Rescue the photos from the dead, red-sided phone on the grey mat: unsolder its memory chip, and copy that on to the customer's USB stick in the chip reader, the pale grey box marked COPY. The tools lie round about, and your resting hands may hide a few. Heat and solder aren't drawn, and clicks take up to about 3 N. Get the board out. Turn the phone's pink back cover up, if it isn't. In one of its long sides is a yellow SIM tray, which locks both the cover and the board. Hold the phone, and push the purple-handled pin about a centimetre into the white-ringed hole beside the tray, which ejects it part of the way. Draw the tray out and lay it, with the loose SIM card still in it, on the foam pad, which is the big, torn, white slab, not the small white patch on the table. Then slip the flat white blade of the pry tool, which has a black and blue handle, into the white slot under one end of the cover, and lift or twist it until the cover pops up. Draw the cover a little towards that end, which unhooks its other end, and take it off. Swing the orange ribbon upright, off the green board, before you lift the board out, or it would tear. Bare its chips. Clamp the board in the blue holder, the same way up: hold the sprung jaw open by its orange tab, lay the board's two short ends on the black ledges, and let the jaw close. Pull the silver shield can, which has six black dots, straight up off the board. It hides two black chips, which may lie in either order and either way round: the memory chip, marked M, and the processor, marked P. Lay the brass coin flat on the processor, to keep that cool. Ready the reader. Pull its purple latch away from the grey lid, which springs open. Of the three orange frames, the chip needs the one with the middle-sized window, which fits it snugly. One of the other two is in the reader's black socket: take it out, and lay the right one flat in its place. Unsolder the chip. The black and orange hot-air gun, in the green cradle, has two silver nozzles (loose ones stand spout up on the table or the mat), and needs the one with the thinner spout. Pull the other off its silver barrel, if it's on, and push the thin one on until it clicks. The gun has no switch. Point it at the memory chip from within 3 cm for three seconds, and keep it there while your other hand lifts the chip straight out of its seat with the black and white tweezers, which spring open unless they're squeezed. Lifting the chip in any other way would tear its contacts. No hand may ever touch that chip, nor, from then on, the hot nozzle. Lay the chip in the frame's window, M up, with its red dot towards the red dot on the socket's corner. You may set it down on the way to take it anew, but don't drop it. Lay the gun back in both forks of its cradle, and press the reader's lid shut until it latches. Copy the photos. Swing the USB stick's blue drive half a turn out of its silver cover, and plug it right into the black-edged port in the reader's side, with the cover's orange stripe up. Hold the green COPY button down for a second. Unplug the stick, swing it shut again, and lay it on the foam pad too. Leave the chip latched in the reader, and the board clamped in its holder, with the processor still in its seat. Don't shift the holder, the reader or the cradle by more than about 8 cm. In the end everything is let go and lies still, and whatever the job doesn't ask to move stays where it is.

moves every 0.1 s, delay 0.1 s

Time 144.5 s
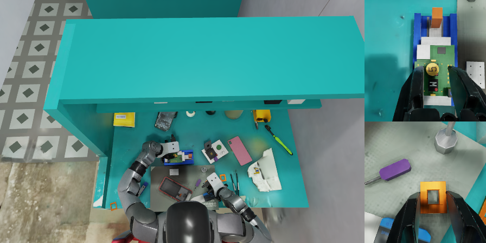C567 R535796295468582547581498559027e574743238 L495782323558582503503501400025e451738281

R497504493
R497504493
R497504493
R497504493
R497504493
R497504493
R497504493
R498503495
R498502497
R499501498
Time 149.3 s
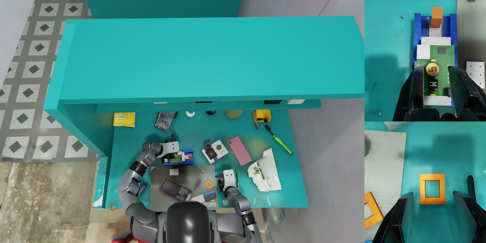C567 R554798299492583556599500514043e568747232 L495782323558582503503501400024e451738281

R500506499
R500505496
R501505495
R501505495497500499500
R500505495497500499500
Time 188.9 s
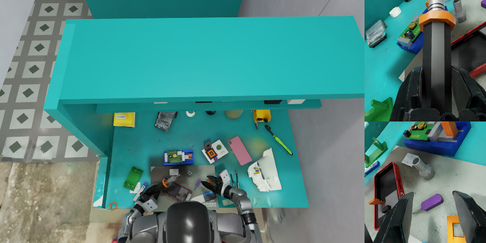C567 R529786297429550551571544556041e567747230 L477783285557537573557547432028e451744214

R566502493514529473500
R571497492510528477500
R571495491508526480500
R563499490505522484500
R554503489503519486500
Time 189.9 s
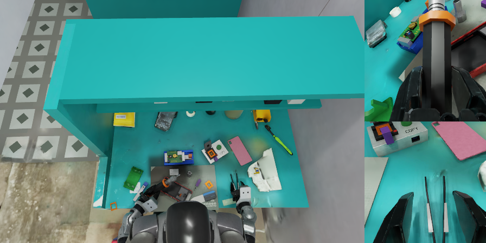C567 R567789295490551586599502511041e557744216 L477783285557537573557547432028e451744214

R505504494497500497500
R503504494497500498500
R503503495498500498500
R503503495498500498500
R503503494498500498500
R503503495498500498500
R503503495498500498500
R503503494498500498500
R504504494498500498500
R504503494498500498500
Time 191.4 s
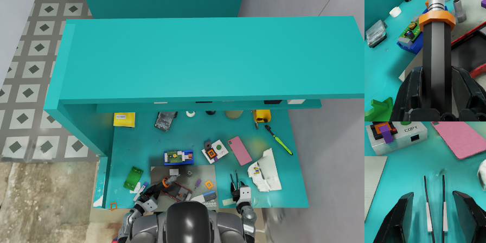C567 R567790294490551585599501511041e556745216 L477783285557537573557547432028e451744214

R504503494498500498500
R504504494498500498500
R504504494498500498500
R504504494498500498500
R503503495498500498500
R503503495497500498500
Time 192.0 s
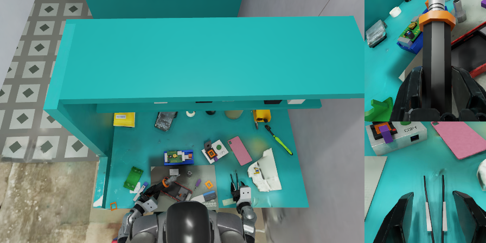C567 R567790294490551586599501511041e556745216 L477783285557537573557547432028e451744214

R503503495497500498500
R503503495498500498500
R504503495498500498500
R504503495498500498500
R504504494498500498500
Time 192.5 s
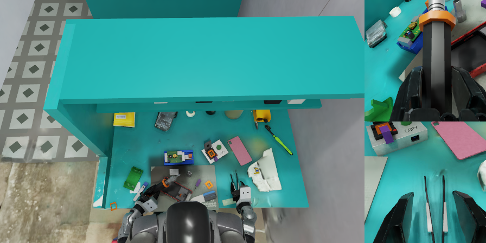C567 R567789295490551586599501511041e556745216 L477783285557537573557547432028e451744214

R504504494498500498500
R504503495498500498500
R503503495498500498500
R503503495498500498500
R503503495498500498500
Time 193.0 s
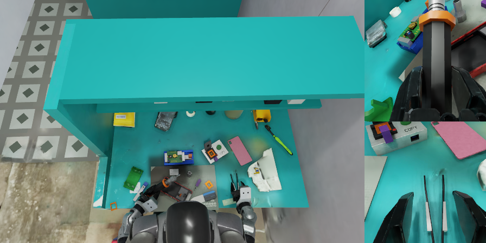C567 R567790294490551586599501511041e556745216 L477783285557537573557547432028e451744214

R504503495498500498500
R503503495497500498500
R503503495498500498500
R503503495
R503502496
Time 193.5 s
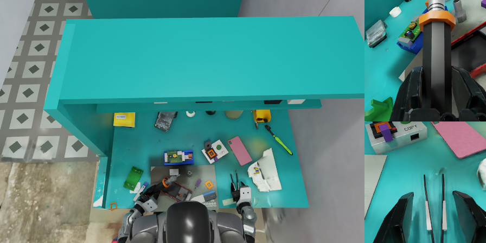C567 R567790294490551585599501511041e556744216 L477783285557537573557547432028e451744214

R503503496
R503503496
R503503496
R503503496
R503503496
R503503496
R502502497
R502502497
R502501497
R503506495
R503511494
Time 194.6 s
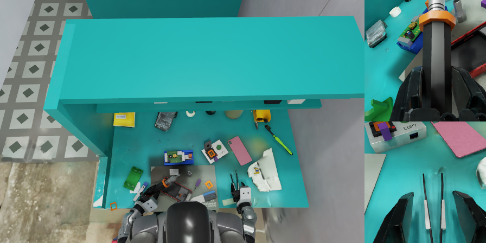C567 R568790294491552585599500511041e556745216 L477783285557537573557547432028e451744214

R503516494
R502517496
R501517496
R500517496
R499511497
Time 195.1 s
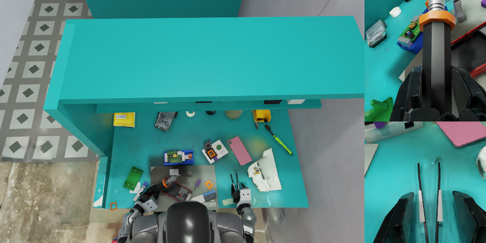C567 R569796293492551585599500510041e555747218 L477783285557537573557547432028e451744214

R498507497
R498503497
R498502498
R498502498498499500480
R498502498498499500480
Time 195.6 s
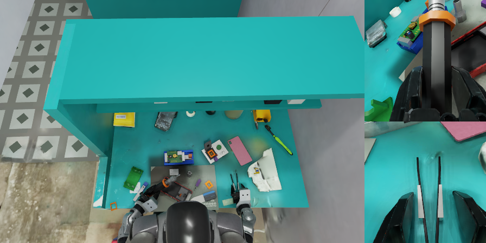C567 R569797293492552585599499510037e555747219 L477783285557537573557547432028e451744214

R499502498499499500489
R499502498
R500502497
R499502497
R500502498
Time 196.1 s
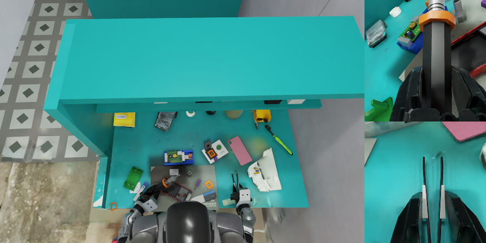C567 R569797293491552585599500510022e555747219 L477783285557537573557547432028e451744214

R499502498
R499493498
R499484498
R499480498
R500480500
R502488500
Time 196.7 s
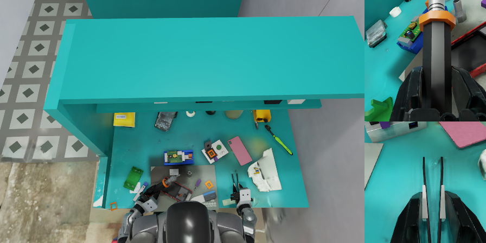C567 R568793292490553584599499512022e556745216 L477783285557537573557547432028e451744214

R501494500
R502499499
R502499498
R502500498
R502500498
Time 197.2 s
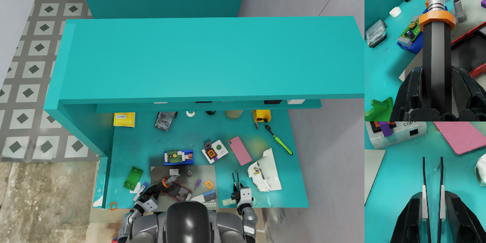C567 R568791293490552585599499512022e556744215 L477783285557537573557547432028e451744214

R501500498
R501500498
R501500498
R501500498
R501500498
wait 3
R491491506497494497500 L498492512502508505490
R480481512495487495500 L497484524505516510490
R463468521493478493500 L493473542507525517490
R453462524491473492500 L491468550508529521490
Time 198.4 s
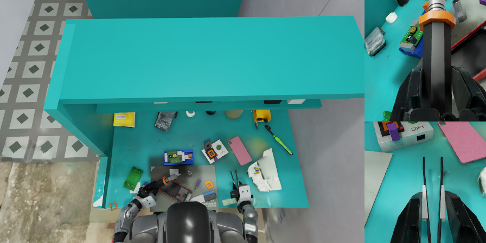C567 R564786295485556582598495521022e560743217 L476781290564540566542553427028e446744221

R445465527488469490500 L487468553506528527490
R441472526486467489500 L485471551505525529490
R438489524483467486500 L483475548503521533490
R438503520480467484500 L482476547503519535490
R439514517478467483500 L481478547503517537490
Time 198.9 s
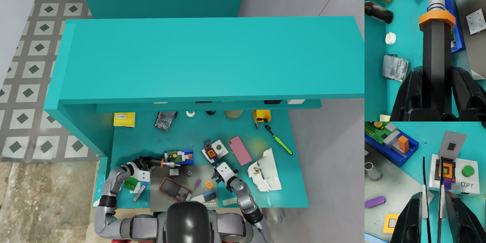C567 R538770310461570560573484567022e573742243 L469766314564565542481566427028e433738251

R443520515477467481500 L479481549504516538490
R445519517479466483500 L479484549506513539490
R447516521481465485500 L480486549508511539490
R455511523485468489500 L486492540508508534490
R462507525490471492500 L489496533507506528490
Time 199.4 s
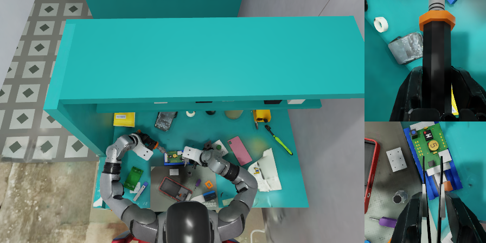C567 R509774317458590515521494597022e562732284 L463757335529588536431546444028e438727277

R475507524494479495500 L496503516504502517490
R482507522497484497500 L502505506503500508490
R493509518500492498500 L503499503503499502490
R499509514503497498500 L503492506504499500490
R502503512504499498500 L501489507504498499490
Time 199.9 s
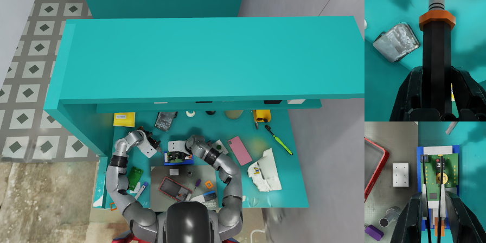C567 R497779322461592492494506600022e546726293 L462762339512593536420530449028e443725282

R501498510504499499500 L501488507504499499490
R500494510504500499500 L501488507504499499490
R500493509504500499500 L501488507503499499490
R500494508504500499500 L500488507503498499490
R500493508504500499500 L500489507503498499490
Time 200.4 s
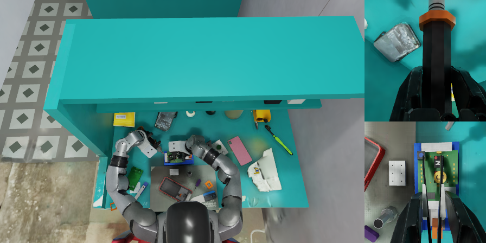C567 R497781322461592492493505600022e545727293 L462762339512592536420531449028e443726282

R500493508503500499500 L500488507504499499490
R500493508503500499500 L500488507504499499490
R500493509504500499500 L501488507504499499490
R500493509504500499500 L500488506503498499490
R500493509504500499500 L499488506503498499490
